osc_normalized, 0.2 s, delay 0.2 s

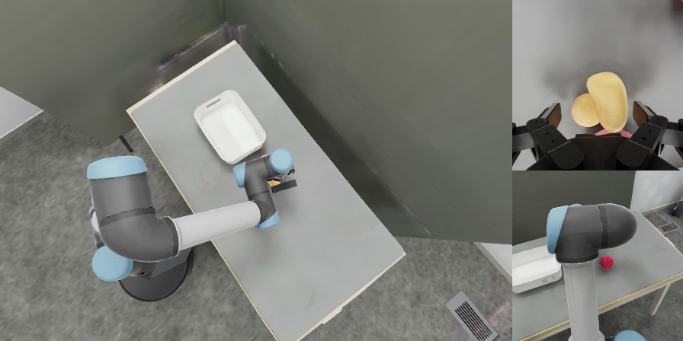R 499 -394 37, 0 0 -100, -63 78 0, 85. Camera 281 -394 1115, 19 8 -98, 37 -93 0

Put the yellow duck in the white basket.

[0.002, 0.001, 0.006, 0.016, -0.008, 0.001, -0.05]
